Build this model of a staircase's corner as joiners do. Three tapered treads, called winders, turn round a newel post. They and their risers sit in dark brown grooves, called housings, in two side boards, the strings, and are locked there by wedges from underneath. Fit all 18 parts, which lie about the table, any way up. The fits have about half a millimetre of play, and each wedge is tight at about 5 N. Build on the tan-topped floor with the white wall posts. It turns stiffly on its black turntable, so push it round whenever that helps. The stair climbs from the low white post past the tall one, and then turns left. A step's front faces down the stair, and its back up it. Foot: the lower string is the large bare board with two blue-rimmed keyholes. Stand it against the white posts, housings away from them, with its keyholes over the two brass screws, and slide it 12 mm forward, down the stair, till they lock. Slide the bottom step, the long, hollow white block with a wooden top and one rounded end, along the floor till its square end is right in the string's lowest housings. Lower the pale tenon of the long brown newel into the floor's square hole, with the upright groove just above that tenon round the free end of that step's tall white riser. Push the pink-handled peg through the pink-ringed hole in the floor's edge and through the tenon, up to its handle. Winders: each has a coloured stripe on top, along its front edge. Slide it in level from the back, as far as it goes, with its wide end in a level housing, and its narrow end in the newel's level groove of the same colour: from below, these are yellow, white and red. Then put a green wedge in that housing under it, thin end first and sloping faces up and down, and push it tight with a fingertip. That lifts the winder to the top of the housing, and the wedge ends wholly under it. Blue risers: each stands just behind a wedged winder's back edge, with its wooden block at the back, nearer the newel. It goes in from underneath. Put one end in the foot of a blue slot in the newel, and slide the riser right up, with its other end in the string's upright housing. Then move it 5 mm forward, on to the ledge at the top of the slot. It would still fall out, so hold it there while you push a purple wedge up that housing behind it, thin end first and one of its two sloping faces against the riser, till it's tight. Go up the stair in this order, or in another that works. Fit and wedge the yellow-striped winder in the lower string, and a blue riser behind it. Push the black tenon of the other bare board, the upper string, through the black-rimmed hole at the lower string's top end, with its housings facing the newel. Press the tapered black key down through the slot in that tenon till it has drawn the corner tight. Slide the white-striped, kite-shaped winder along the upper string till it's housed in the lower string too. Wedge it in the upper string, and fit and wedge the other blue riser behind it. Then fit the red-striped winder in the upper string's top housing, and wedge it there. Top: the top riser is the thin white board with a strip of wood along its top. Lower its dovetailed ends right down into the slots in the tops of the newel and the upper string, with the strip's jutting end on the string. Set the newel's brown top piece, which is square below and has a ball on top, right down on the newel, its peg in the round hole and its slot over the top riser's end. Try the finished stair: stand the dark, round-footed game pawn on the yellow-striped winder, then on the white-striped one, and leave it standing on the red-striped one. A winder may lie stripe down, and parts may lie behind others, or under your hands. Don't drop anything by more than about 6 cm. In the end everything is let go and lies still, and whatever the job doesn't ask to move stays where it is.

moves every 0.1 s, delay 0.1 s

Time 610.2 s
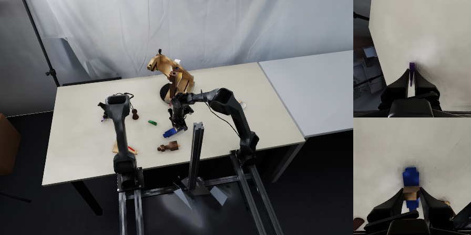C552 R500785452496600497556500417036 L392788477436574519572567482009

R499498500 L497494505
R499498501 L497494505
R499498501 L497494505
R499498500 L497494505
R499498500 L497494505
R499498500 L497494505
R499498501 L497494505
R499498500 L497495505
R499498501 L497495504
R499498501 L497495504
R499498501 L497495504
R499498501 L497495504
R499498501 L497495504
R499498501 L497495504
R499499501 L498495504
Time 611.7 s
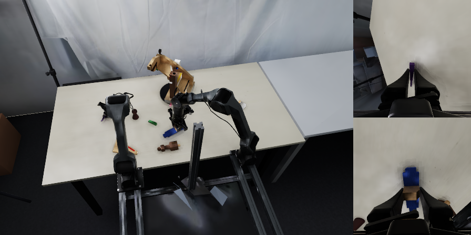C552 R500785452496600497555500417036 L392788477436574520572567482009

R499499501 L499496503
L499498501
hold
hold
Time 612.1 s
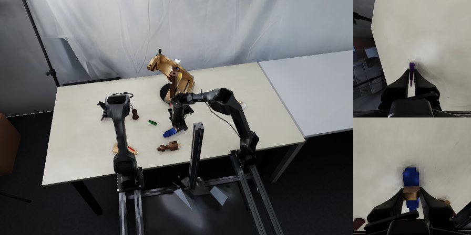C552 R500785452496600497555500416036 L392787478435573520571568483009

hold
hold
R499500500 L500501500
R500502500 L501503500500499499492
R500504499 L501505499
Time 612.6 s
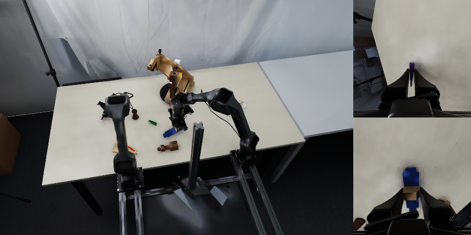C552 R499785453496600497555500416036 L392787478435573521571568483009

R501507499 L501507499
R502507499 L502508499500498499492
R502507498499500498490 L502508499
R502505498 L501506499
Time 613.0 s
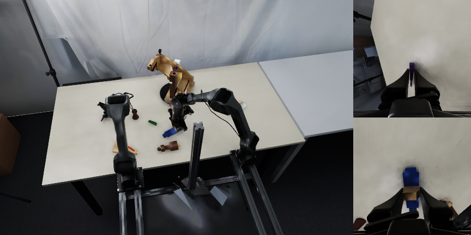C552 R499786453495600497554500416036 L392788478435574520572568485009

R502504498 L501504499
L501503499
L501503499
L501503499
